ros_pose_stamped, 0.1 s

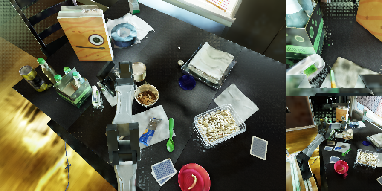R 545 322 22, 14 81 -57, 98 -17 0, 27. Camera 148 1 805, 46 17 -87, 31 -95 -1
pose: {position: {x: 0.5447, y: 0.3218, z: 0.0221}, orientation: {x: -0.678, y: -0.569, z: -0.356, w: 0.301}}
gripper: {position: 0.0269}

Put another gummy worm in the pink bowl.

pose: {position: {x: 0.5449, y: 0.3253, z: 0.0148}, orientation: {x: -0.675, y: -0.569, z: -0.359, w: 0.302}}
gripper: {position: 0.0286}
